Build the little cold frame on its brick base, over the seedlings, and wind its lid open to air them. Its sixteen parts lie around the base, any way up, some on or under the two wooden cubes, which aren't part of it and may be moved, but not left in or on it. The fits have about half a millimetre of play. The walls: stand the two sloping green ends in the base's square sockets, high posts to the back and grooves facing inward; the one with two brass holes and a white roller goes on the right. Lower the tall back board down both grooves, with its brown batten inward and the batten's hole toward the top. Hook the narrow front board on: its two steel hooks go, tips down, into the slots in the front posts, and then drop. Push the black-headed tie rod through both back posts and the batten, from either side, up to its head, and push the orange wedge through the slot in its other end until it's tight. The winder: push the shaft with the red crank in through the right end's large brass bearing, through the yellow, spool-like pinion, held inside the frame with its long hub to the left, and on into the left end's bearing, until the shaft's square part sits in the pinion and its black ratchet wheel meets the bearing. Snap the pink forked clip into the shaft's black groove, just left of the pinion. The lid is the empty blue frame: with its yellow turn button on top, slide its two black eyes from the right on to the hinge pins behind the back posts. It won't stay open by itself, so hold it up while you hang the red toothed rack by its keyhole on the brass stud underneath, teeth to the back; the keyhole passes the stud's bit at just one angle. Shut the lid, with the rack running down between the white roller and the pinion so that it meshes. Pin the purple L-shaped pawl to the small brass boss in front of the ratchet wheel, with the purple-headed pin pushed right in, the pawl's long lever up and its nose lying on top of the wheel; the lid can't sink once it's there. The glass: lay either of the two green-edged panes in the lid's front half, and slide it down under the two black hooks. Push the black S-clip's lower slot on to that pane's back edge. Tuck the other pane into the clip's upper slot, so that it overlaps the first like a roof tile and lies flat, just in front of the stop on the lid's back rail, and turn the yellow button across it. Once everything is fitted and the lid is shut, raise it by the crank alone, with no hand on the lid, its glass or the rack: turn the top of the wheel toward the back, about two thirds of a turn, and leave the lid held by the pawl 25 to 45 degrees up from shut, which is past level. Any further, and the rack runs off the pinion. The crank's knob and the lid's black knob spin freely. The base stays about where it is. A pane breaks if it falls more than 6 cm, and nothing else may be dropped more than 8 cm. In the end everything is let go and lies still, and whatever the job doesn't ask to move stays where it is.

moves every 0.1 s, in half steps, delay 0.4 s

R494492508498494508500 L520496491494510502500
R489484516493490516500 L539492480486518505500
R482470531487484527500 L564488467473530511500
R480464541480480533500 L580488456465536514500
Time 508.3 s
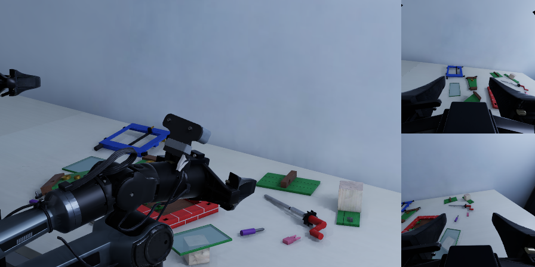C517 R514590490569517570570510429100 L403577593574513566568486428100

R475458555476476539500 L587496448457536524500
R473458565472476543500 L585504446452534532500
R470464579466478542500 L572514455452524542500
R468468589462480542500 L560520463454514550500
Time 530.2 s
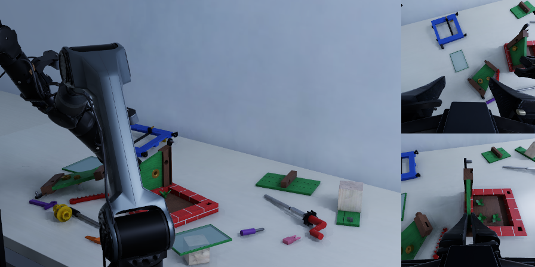C517 R465622575552572546566500425014 L416603606542586528550504414099

R533436447481486511500 L514556461483552529500
R563434439475480515500 L507538470487538521500
R598436429475472519500 L503518480491522512500
R614438423477464525500 L501504488496512508500
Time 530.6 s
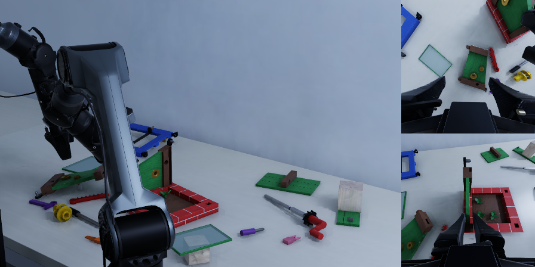C517 R464621573552573545566499425019 L423618600523597504511501401099

R614434415489456525500 L500498492498506504500
R608428413501450524500 L500496492
R600420409517448513500 L498496492
R594414408530450501500 L500496494
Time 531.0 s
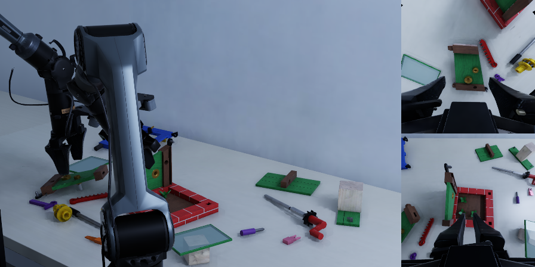C517 R476612561542583537573493432019 L425627596510599493488494401099

R582416418539458490500 L500496494
R574418427543464482500 L500496496
R550434450539474480500
R536444466533482480500
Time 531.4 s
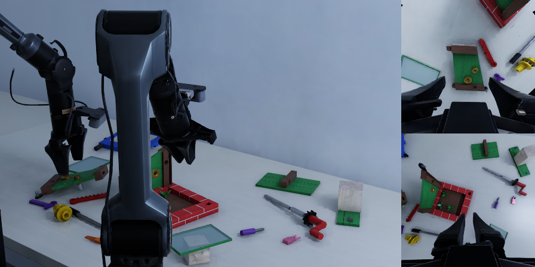C517 R497603545522588542587501451019 L425627596509599493487494401099

R519458487523490487500
R510466498516496491500
R502472506512498495500
R502474506510498496500
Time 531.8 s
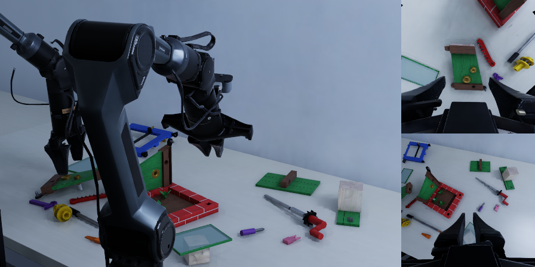C517 R509595532519578559595502468019 L425627595508599492486493401099

R500474506510498496500
R500474506510500496500
R500478506508500496500
R502484504506500498500
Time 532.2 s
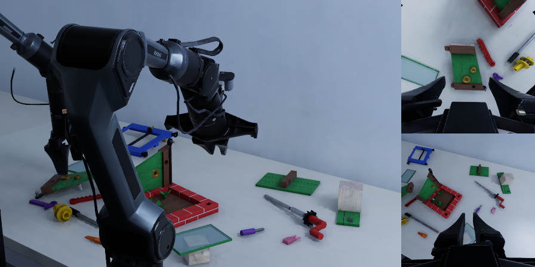C517 R510593530519575563595501470019 L425627595508599492486493401099

R502490504
R500494504
R500496502
R502496502
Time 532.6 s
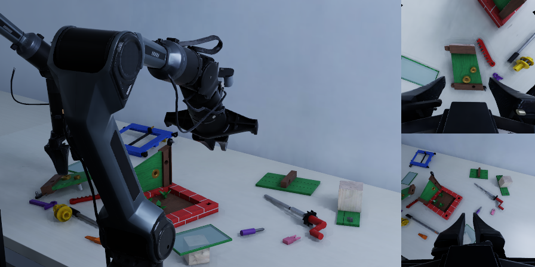C517 R510591531520573565596500471019 L425627595508599492486493401099

hold
hold
hold
hold
hold
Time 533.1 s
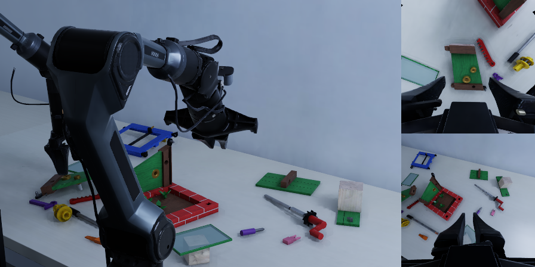C517 R510590531520572566596501471019 L425627595508599492486493401099

L502508500
L502518500
L502532500
L500548496
L500554496
L500550494
L500538494
L500530494
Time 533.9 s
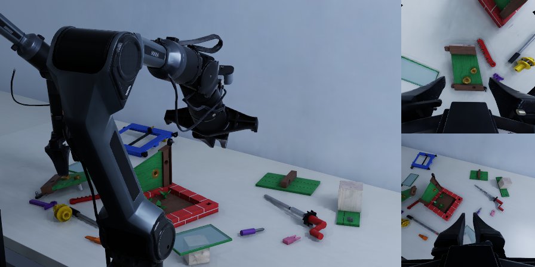C517 R510590531520572566596501471019 L425628595508599492486493401099

L500522494
L498518496
L496516496
L496514496
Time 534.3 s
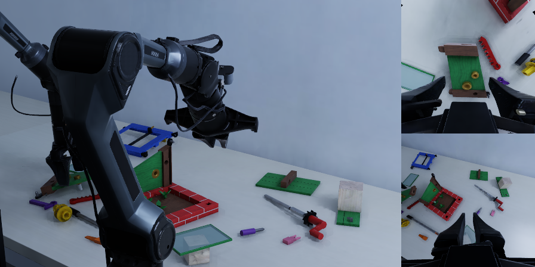C517 R510590531520572566596501471019 L425634595508599492485493401099

L496514496
L496514496
L496510496
L498506498
